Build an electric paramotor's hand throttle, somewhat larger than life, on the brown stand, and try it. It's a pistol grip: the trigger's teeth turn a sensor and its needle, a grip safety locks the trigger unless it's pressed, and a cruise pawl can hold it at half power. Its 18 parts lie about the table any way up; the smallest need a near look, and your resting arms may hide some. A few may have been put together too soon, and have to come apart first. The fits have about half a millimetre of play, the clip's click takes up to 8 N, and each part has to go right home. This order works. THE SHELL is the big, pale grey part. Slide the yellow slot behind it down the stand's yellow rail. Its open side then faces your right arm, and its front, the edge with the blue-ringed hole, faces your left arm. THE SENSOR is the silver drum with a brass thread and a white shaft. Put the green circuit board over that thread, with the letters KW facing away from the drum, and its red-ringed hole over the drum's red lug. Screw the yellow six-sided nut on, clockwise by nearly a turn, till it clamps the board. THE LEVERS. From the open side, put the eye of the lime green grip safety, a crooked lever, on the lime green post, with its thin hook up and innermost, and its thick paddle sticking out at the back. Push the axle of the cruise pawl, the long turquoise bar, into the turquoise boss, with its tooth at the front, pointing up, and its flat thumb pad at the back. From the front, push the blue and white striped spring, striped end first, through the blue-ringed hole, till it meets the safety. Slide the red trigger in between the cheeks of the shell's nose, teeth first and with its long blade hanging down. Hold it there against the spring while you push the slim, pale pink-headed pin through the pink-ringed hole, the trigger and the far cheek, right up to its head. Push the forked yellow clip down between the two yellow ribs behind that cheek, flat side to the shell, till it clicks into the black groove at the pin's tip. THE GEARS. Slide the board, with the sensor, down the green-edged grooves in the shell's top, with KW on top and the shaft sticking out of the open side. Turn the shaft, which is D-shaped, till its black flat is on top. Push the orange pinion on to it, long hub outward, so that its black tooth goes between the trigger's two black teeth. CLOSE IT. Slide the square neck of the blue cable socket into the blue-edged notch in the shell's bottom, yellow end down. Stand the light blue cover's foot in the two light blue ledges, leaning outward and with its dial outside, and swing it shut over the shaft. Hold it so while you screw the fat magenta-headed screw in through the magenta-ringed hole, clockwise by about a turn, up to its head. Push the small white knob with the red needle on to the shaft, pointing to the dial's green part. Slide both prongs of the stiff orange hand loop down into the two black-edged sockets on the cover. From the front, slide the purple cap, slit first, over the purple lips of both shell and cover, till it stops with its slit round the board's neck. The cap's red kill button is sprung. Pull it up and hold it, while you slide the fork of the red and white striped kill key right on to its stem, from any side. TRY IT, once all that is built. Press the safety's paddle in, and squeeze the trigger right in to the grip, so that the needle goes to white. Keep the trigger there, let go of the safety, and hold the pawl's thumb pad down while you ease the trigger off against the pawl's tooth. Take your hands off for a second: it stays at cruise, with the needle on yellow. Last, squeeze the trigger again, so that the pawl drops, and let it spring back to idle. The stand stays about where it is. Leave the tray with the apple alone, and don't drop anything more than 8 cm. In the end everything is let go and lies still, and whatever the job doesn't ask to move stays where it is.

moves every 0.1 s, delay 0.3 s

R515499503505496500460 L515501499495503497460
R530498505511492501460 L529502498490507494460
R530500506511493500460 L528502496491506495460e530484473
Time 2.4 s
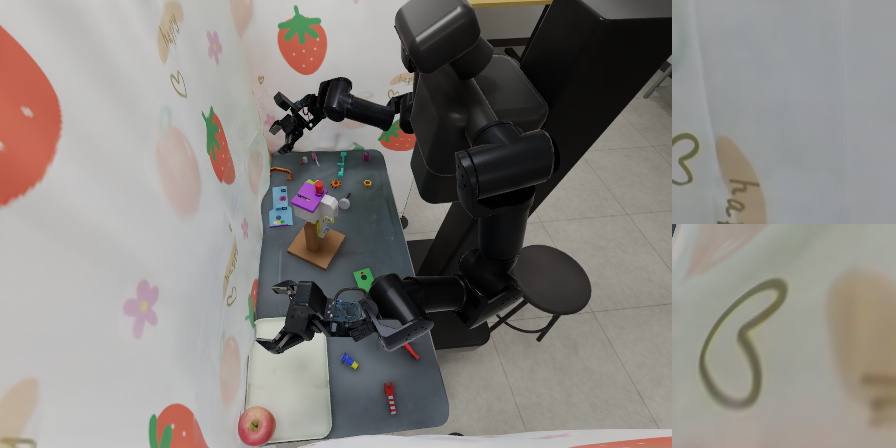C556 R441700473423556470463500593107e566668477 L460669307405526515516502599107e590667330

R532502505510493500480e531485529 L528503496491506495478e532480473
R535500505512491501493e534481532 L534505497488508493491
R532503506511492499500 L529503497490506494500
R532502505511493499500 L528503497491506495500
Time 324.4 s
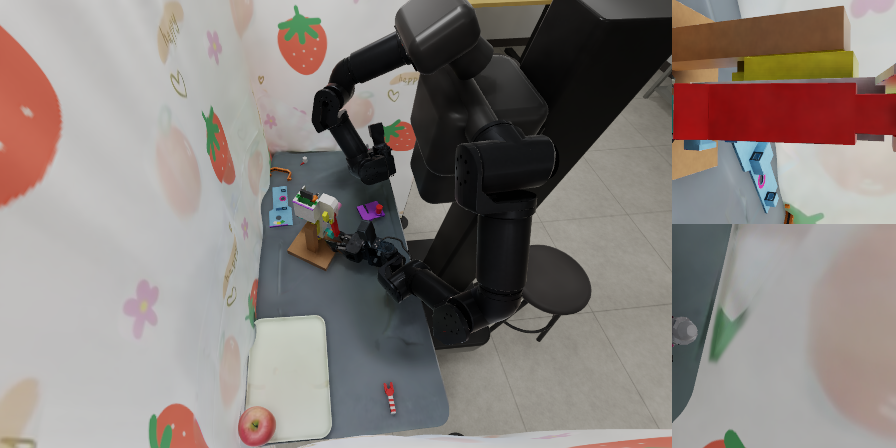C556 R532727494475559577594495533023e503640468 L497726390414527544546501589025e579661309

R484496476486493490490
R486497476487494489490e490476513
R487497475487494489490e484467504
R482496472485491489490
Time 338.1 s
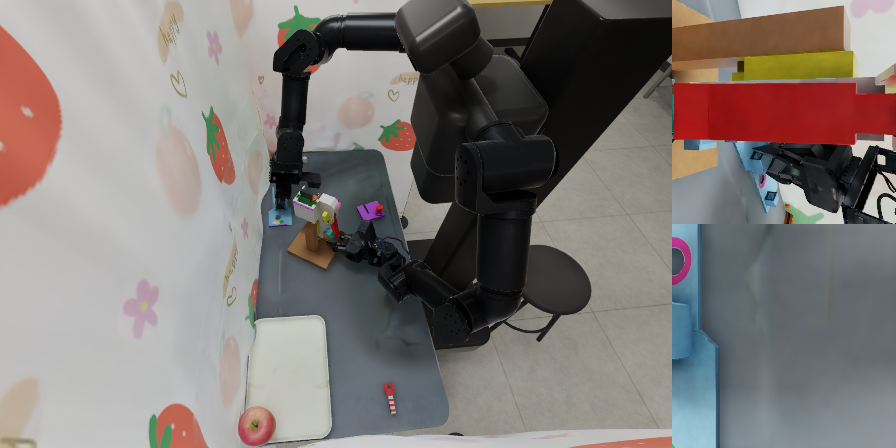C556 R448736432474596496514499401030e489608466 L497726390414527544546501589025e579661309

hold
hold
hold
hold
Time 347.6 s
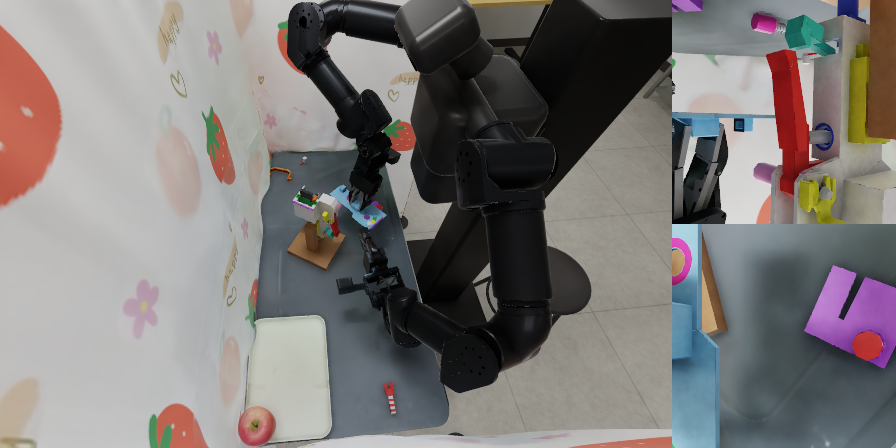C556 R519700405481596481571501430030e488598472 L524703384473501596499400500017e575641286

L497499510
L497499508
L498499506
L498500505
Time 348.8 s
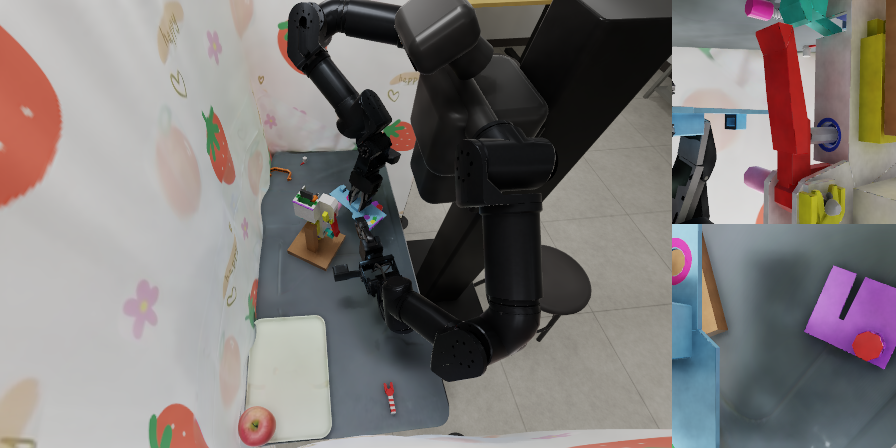C556 R519700405481596481571501430030e488598472 L521702393473500596500400500017e574645289

L499500500500500500483
L500500500500500500492
hold
hold
hold
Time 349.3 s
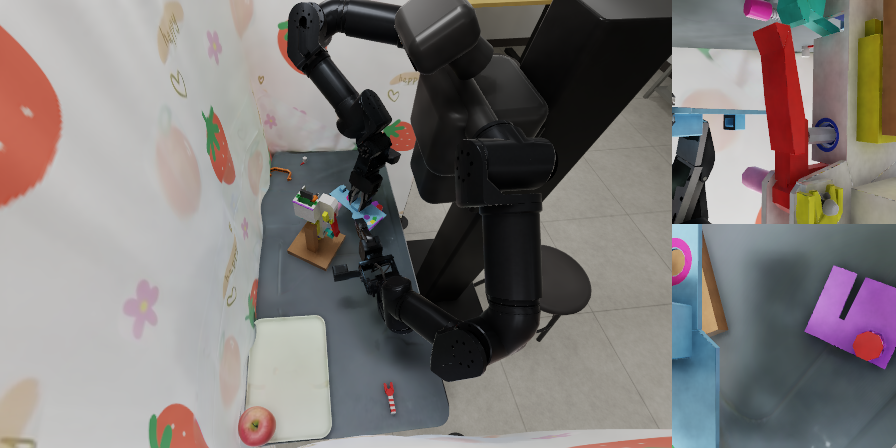C556 R519700405481596481571501430030e488598472 L521702393473500596500400500004e573645290

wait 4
R500500500500500500514
R500500500500500500513
R503486503499499499511
R505471506499499498500
R501475503
R497484501496498493500
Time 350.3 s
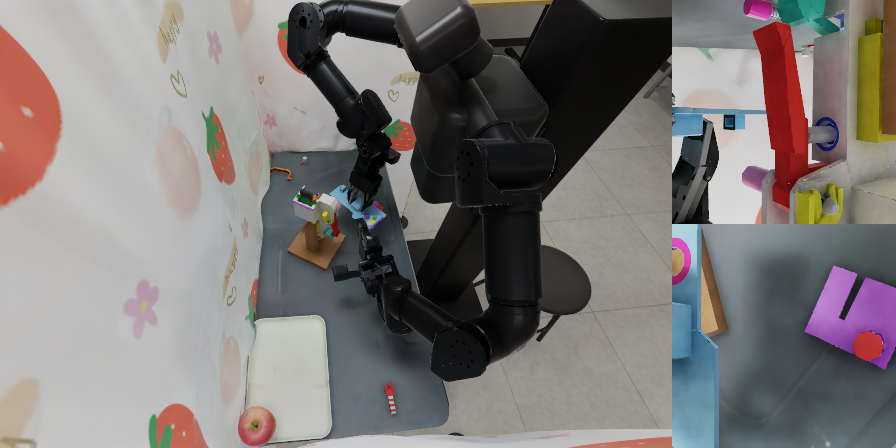C556 R519700405482596481572500430040e489597473 L521702393473500596500400500004e573645290

R499488503494496486500
R488490504493497487500 L500499500492501500497
R484495505493497487500 L500498500484501499497
R483501506494497486500 L498493499483501499497
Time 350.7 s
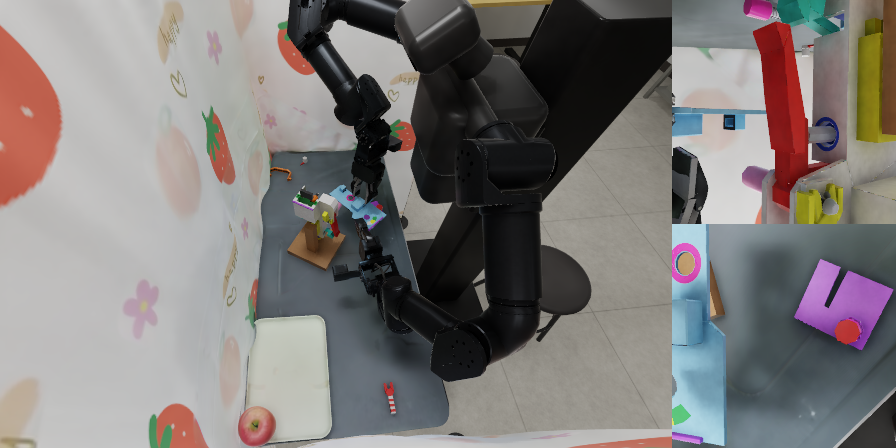C556 R522692407493597477574490433042e490590479 L521702393473500596500400500004e574645289

R484504505494497485500 L498492500483502499497
R486507504494497485500 L498492500483502500497
R487509503495496486500 L497492499483501501497
R494511500497497490500 L498493500487501500497
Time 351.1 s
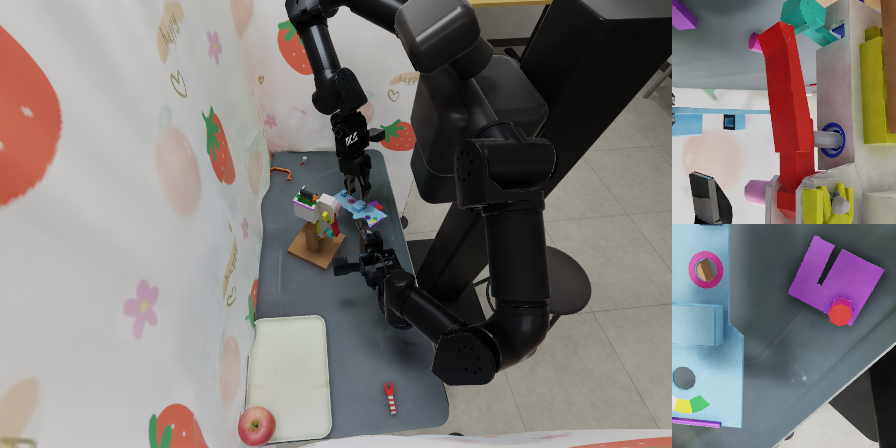C556 R519691408517593468573466440042e493585487 L522703393475522594497402522004e574640285

R500512497498499495500 L498494500491501500497
R505510497498499496500 L498496499493501500497
R504509497499499496500 L498497499494501500497
R503508498499499497500 L498497500495501500497
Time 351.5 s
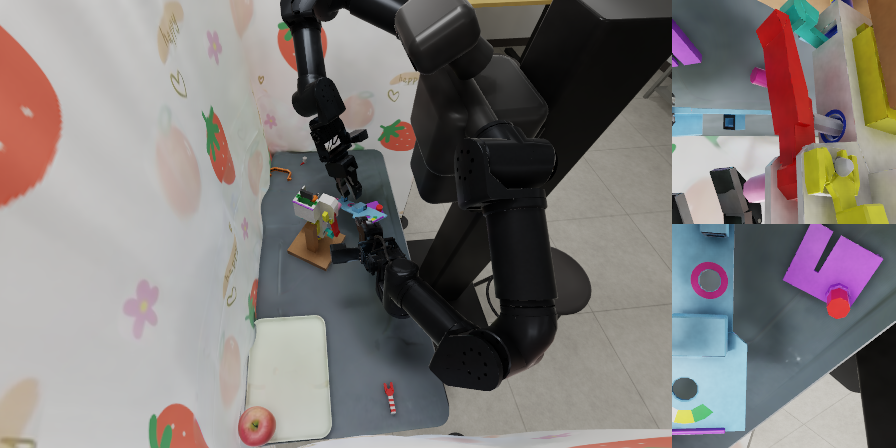C556 R515694408534586463568450446042e493587487 L521701393477543588497410543004e573636282

R502505498 L499497500497500501497
R501502499 L499497499491501500497
L499497498484501499497
L497492501484502500497
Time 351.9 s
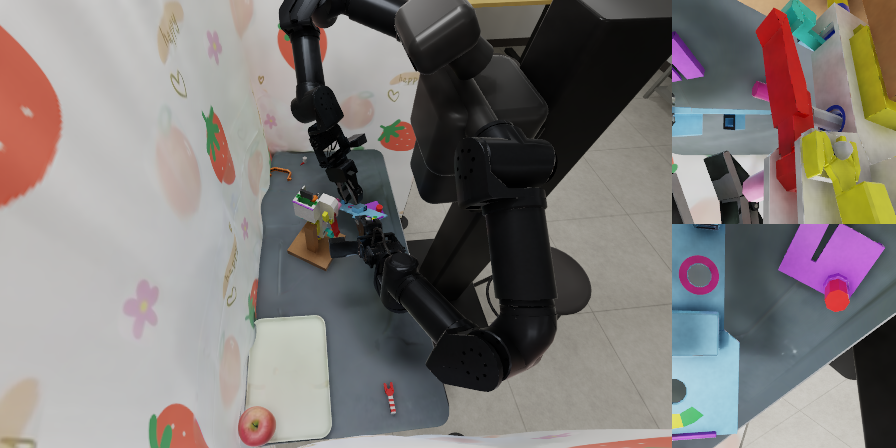C556 R516697407538584461566446448042e492590485 L521700393478550584497414550004e572635282

L497492502484502500497
L497493502491501501497e497508505
L498494503e502505503
hold
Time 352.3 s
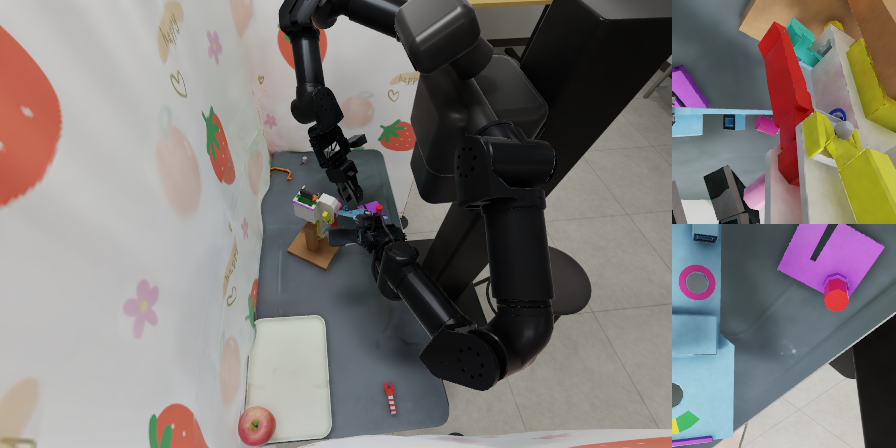C556 R517697407538584461566446448042e492590485 L521700392481568571496427569004e570635282

hold
hold
hold
R504507497
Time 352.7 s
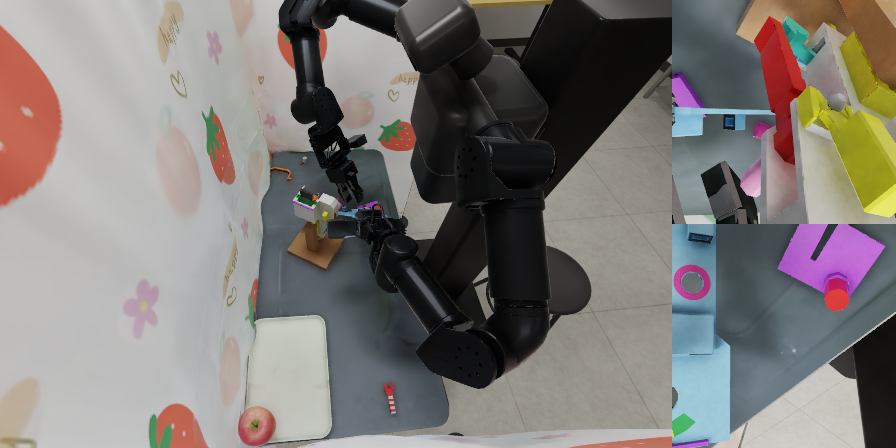C556 R517697407538584461566446448042e492590484 L521699392481571568497430572004e570636283

R507513494
R507511496
R506509497
R504509497
R505509497
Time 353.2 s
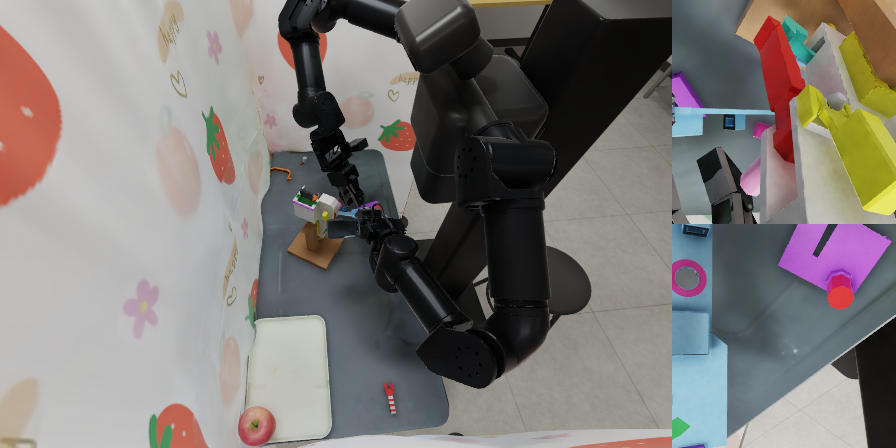C556 R518700406538584461566446448042e491592483 L521698392481571568497430572004e570637283

R504508498
R503506499
R503505499
R503506498
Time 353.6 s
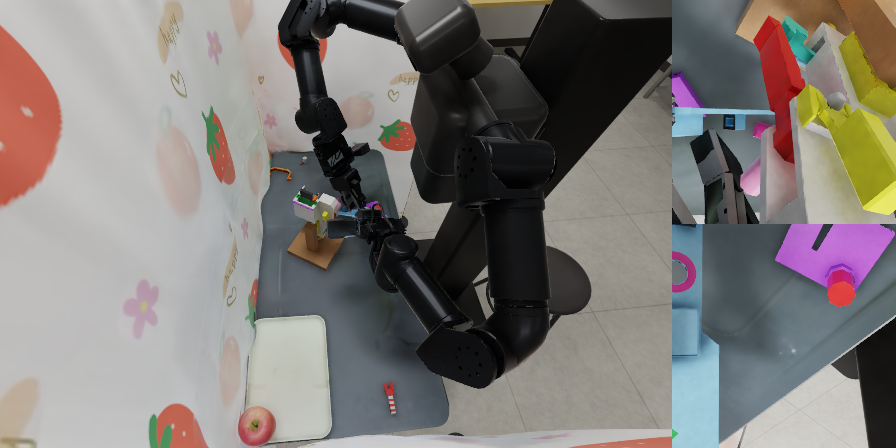C556 R520703404538584461566446448042e490595481 L521698392481571568497430572004e570637283

R503507498
R502504499
hold
hold
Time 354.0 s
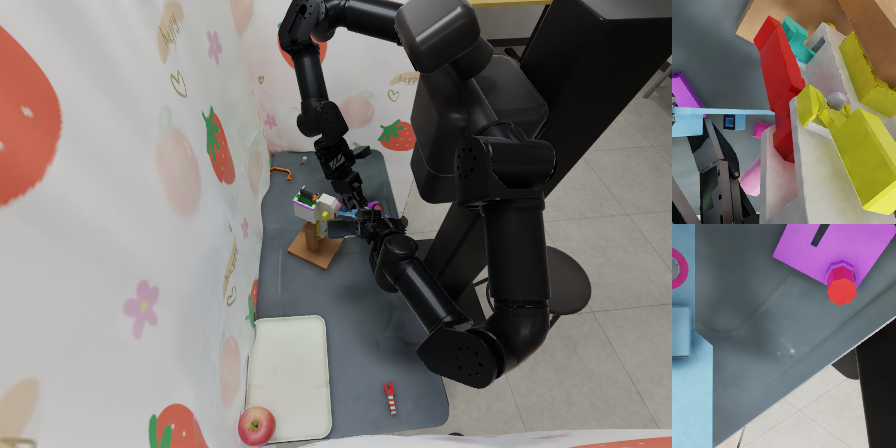C556 R521706403538584461566446448042e490597480 L521698392481571568497430572004e570637283

hold
R500500500501500500460
R500500500501500500460
R499500500500500500472
